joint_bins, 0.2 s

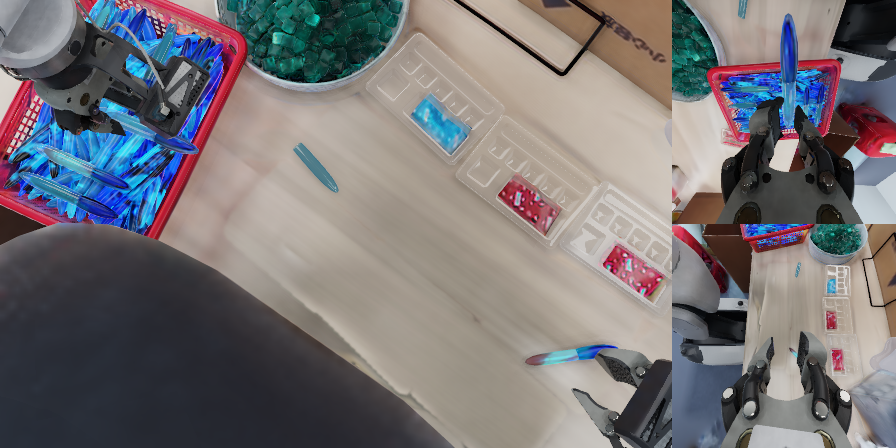R joints 8 -8 -22 -107 -42 -57 -3, 322 -211 231, 0 82 -57, 100 0 -1, 33. L joints -18 1 28 -126 22 -42 -58, 261 312 196, 0 -21 -98, -98 -18 4, 13. Camera 193 -13 972, 14 10 -98, 60 -80 0

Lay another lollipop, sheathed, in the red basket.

132 127 124 129 127 128 126 73 140 133 140 130 165 134 133 0
